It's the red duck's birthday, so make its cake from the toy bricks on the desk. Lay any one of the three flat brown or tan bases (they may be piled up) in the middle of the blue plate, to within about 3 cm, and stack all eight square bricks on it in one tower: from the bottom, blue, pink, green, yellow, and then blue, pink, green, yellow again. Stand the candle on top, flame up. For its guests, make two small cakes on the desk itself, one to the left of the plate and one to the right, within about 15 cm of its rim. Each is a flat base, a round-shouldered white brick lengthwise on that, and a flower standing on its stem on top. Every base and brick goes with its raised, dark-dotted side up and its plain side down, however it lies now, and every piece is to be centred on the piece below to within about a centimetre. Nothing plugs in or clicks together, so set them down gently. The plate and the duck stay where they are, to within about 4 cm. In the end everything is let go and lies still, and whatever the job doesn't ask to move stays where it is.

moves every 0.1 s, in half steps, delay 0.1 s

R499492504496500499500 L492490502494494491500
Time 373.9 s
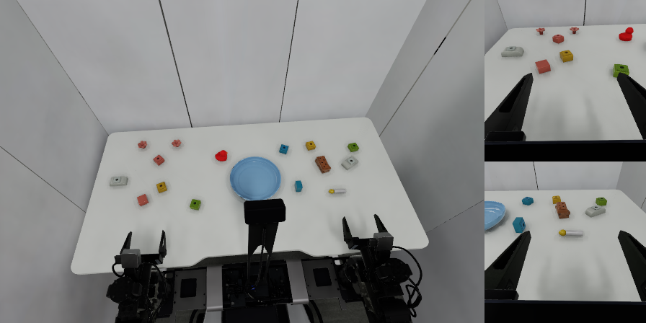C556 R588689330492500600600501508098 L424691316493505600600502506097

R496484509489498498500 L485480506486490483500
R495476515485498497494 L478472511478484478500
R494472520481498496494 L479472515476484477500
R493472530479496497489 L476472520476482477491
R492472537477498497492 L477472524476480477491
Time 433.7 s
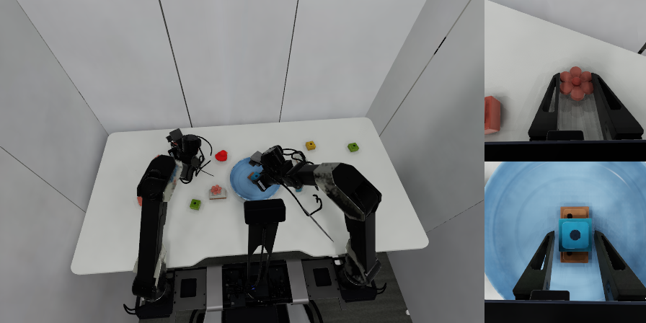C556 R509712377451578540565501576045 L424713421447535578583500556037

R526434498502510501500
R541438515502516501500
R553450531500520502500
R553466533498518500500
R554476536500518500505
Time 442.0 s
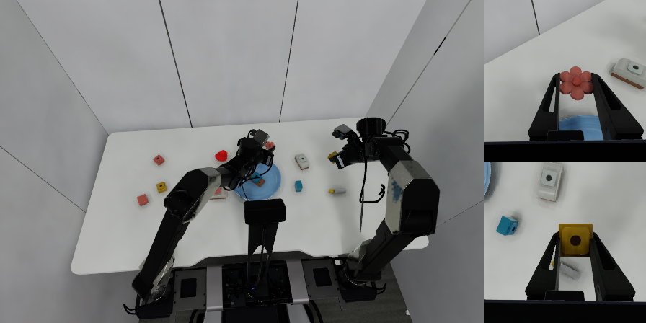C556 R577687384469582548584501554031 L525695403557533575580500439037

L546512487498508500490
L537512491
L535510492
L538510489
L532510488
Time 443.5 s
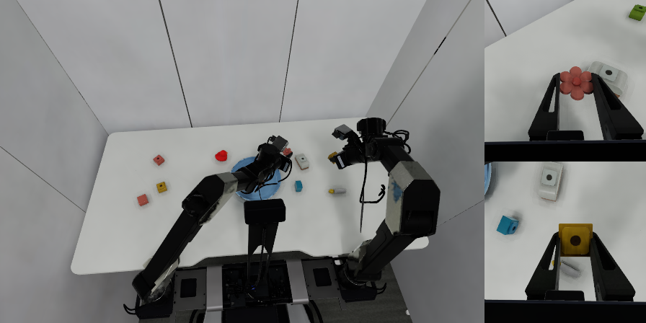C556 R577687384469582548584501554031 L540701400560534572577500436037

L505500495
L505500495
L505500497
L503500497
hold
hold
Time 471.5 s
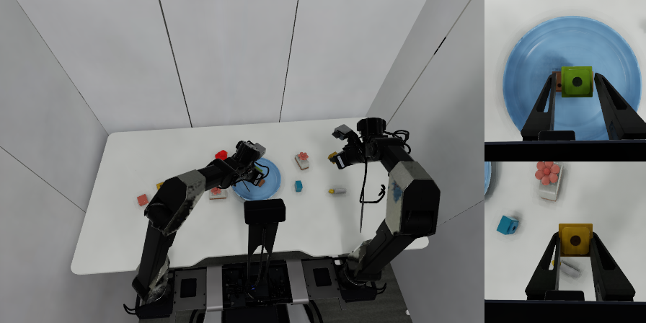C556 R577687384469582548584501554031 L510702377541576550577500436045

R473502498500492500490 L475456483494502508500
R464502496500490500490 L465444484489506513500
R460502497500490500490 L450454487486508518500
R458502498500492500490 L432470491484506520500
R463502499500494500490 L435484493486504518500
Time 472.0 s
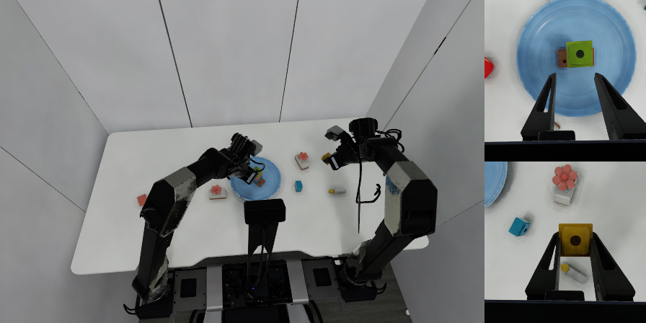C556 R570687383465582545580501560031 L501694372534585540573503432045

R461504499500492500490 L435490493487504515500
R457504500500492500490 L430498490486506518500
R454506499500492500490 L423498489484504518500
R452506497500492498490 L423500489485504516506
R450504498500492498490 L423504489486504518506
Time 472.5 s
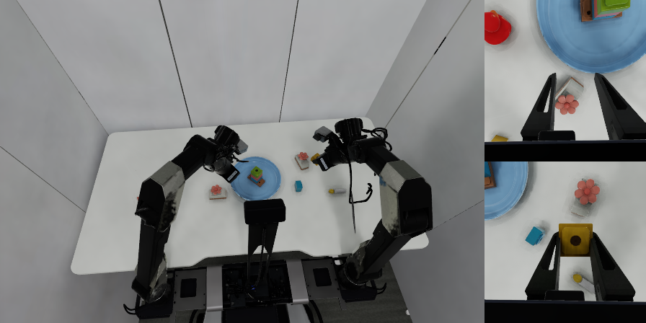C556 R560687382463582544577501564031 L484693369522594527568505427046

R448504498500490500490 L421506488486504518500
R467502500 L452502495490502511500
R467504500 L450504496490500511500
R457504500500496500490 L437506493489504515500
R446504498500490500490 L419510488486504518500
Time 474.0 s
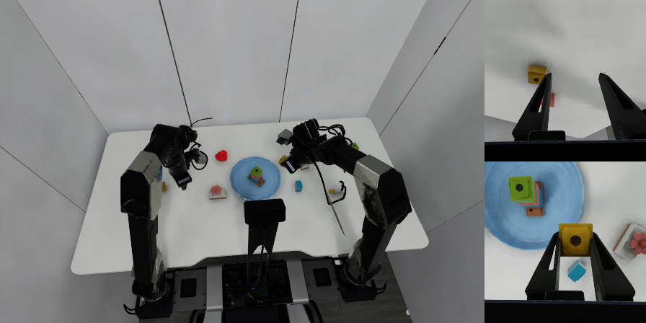C556 R532689380457582538567500574031 L440699362488599498556505417055

R465504498500496500490 L437512486487504513500
R454506497500494500490 L422516484485504516500
R471506499 L448512490490502511500
R473506498 L451512491490500511500
R471506499 L440512490489504513500
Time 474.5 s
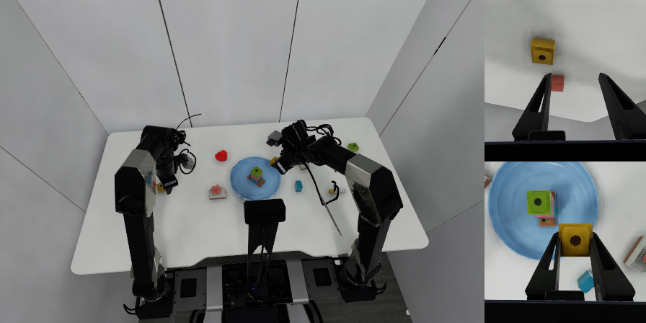C556 R525689379456582537565500576031 L427701359478597490553504415055

R467508498500496500490 L433516487487502513500
R479506499 L457510492492500508500
R484504500 L468510493493500506500
R482504500 L466508496494502508500
R480506501 L466508494494502508500
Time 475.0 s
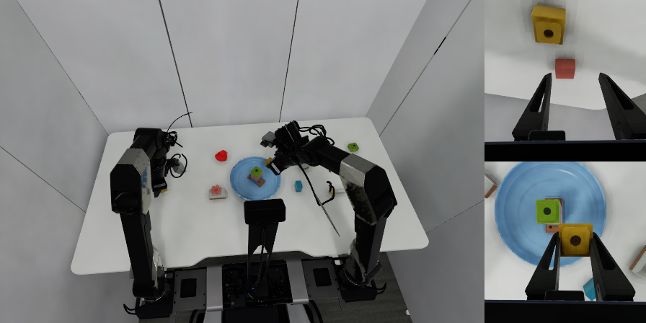C556 R520690379456582537564500576031 L416703357469594484550502413055

R484506500 L472508494493502506500
R488504501 L476506495495500505500
R492504500 L481506496
R494508501 L483506496
R496510501 L483504496
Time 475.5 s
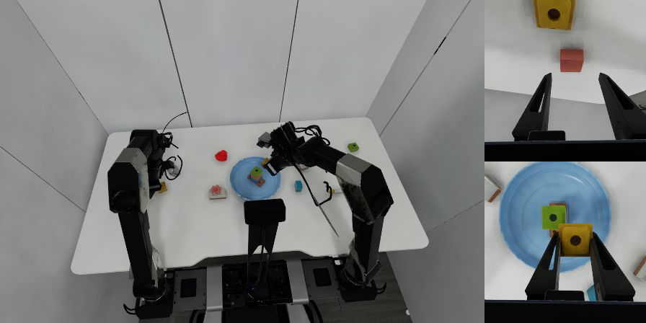C556 R517690379456582537564500577031 L409705356464591481548501412055

R496514501 L481504496498500500500
R496512501 L483502498
R498510499 L489500498
R498506499 L496500499
R498504500
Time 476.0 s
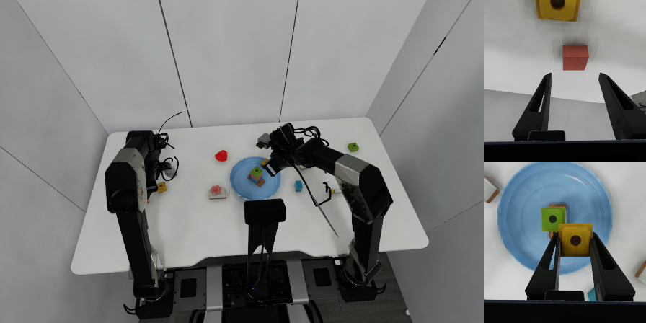C556 R517692379456582537564500577031 L407706356464591480548500412055

hold
hold
hold
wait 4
R487502497 L495508495500504502500
R474504496 L490514492500506502500
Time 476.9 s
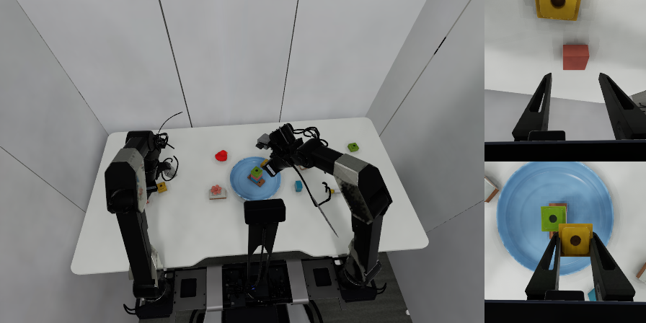C556 R516693379456582537564500576031 L406706356463591480548500412055

R462508495 L489522488
R460512495 L489526490500502500500
R468518495 L492528492
R479522497 L492526494
R491520498 L493522496
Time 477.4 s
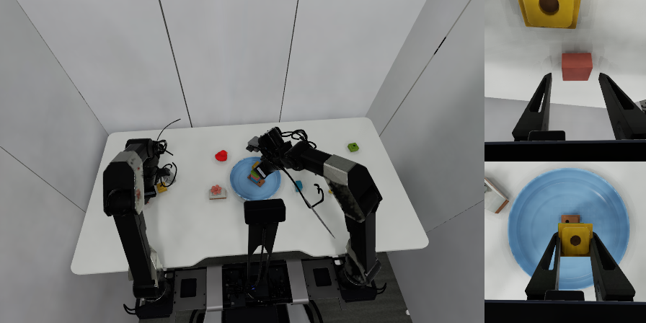C556 R508695378456582537564500577031 L404712354462591482545501411055

R498518499 L493520496
R502510500 L495516495
R502504500 L497514495
R502502500500498500516 L498508499500500500463
R500500500500498500516 L500502500500500500463
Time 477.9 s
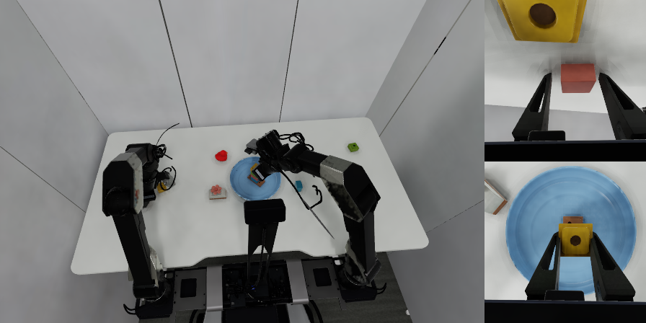C556 R508698378456582537564500577033 L402716353462591481545501411048

R502500500500500500511 L500500500500500500476
L500500500500500500488
L500500500500500500488
L500500500500500500488
hold
R505482495 L500490500
R510468491 L500480500
R512454491497508503500 L502472500503500495490
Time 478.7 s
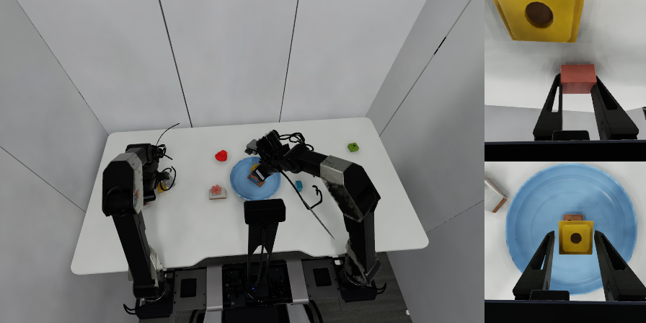C556 R508698377457583536564500577046 L402716353462591481545500411031

R513450493495516503500 L502466501506500490490
R513460495491524504500 L506466501511498485490
R516470496487532505500 L510468500514496480490
R518478496487534505500 L514472497515496478490
R518484496487534505500 L516474498515498478490
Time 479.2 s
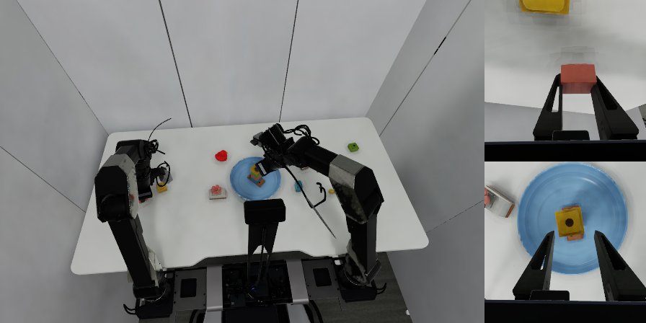C556 R512689376461585537578509561046 L404710353474596487546500411031

R519490493486534503500 L518480498515498478490
R519492495486534503500 L518484498515498478490
R519496495485534506500 L519488495513498478490
R522500497485534506500 L521490495513496478490
R524504496484534504500 L521492495515496478490
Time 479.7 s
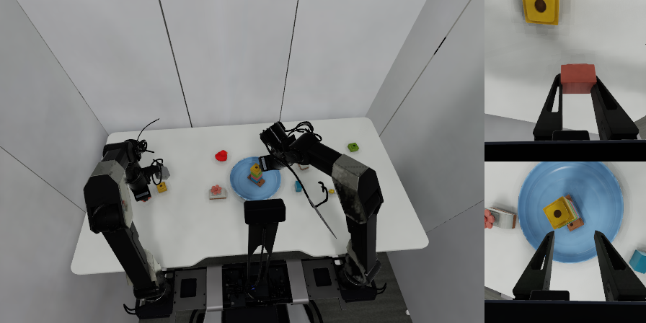C556 R517687374469588536593519532046 L410706352494600498547501412031

R526504498486536503500 L521492493515498478490
R526506498486536501505 L521492493516498480490
R526508498484534502505 L523494494513496478490
R524508498484534504500 L525496494513498478490
R526510498484536504500 L523498494513498478490
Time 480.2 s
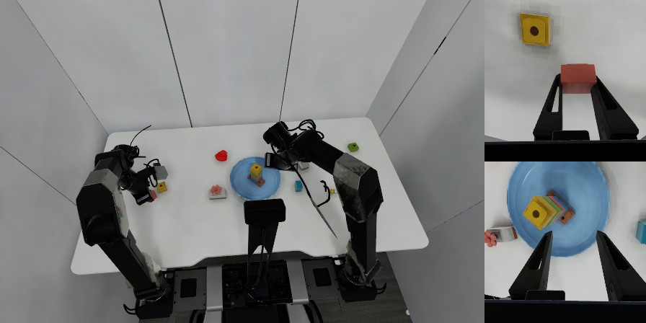C556 R523688373477592533597525498050 L416705352514598511550502413031

R526512498484536504500 L525498492515498478490
R526512498484534504500 L523500492515498478490
R526512498482534504500 L525500492513496478490
R526514498482536504500 L525500494513496478490
R526514498484536504500 L525500494513498478490
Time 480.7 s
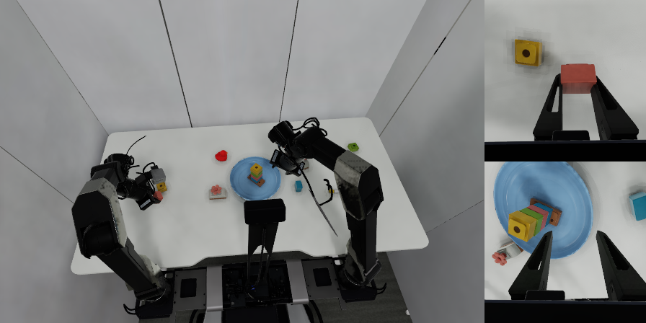C556 R529691372483595526589526464050 L422705351534591523551503414031

R528516495484534504500 L525502492513498478490
R528516495482534504505 L525504492513496476490
R530516495482536504505 L527504492513496476490
R528516497484536504500 L527504492513498478490
R530518495482536502500 L527504492513498478490
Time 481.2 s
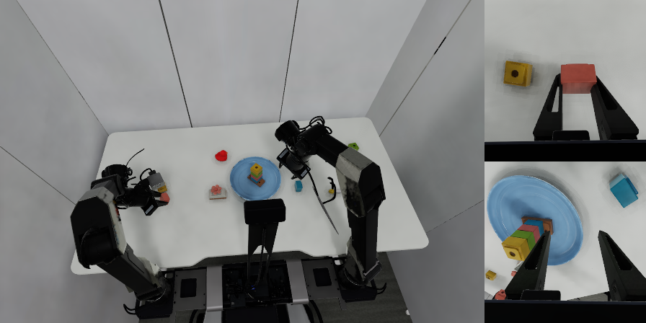C556 R535694372485597518572523434054 L429705349551579535553503415031

R528518495482536502500 L525504492513496476490
R528518497482536504500 L525506492511496477490
R528520495482536504500 L527506492511498479490
R530520495484536502500 L527506492513498478490
R528520495482534502500 L527508492513498476490
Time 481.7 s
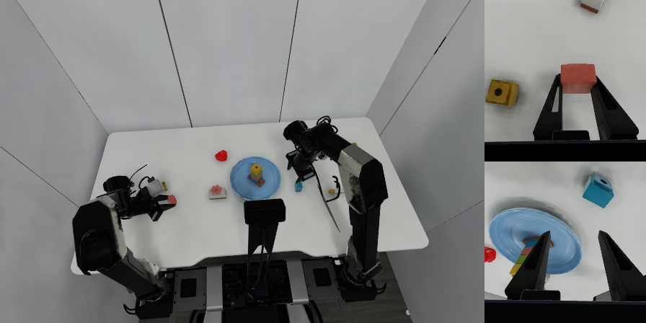C556 R542698371486599509545514412054 L436706348564562544555502417031

R526518496484534504500 L525508492511498477490
R520512497490522502500 L515506492505498486490
R516510496490518502500 L513506493504498491490
R514508499491520504500 L514504497505498488490
R516510498490520502500 L515504494505500488490
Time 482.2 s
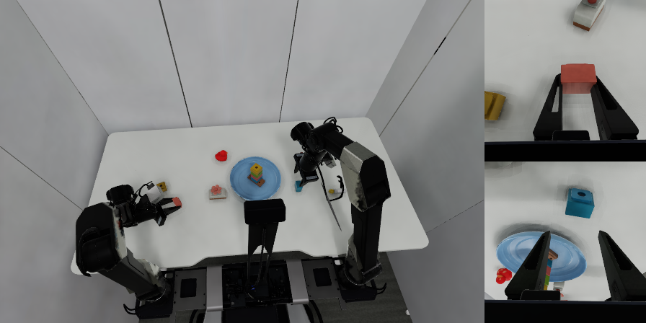C556 R547701370484599501524505403054 L440707347571549551557501418031

R510508500494514501500 L511504495504500491490
R510508500496510501500 L510504498502500493490
R512508499496510501500 L512504497
R514508499496510501500 L513504495
R508506500496506501500 L511504495500502498490
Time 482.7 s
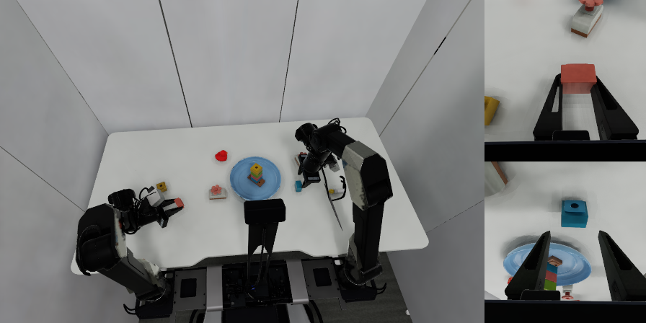C556 R549704369484599498513500401054 L442708347573543553558501419031

L508502498
L506500499
L506500499
L504500499
L504500499
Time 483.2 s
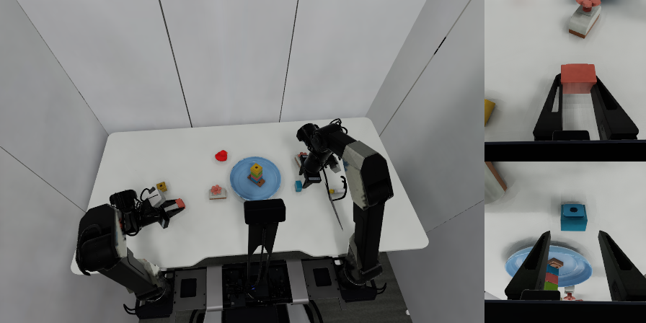C556 R550704369483599497511499401054 L443708347573542553558501419031

hold
hold
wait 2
R496510499502502500500 L502512500
R491522498 L502524500
R493534496 L503530497
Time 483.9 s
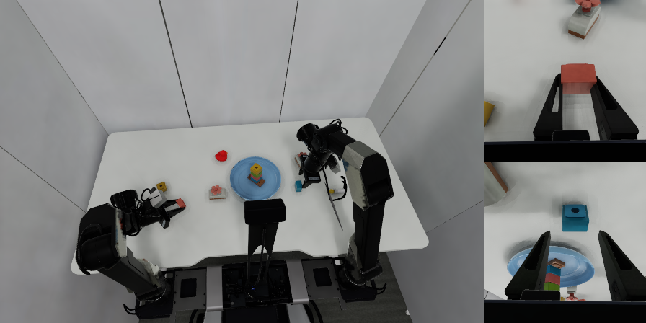C556 R550705370483598498509500400054 L443709347574542553558501418031

R493538496 L501530498
R495536495 L501524498
R495532497 L500520498
R497526497 L500512500
R497522497 L500506500
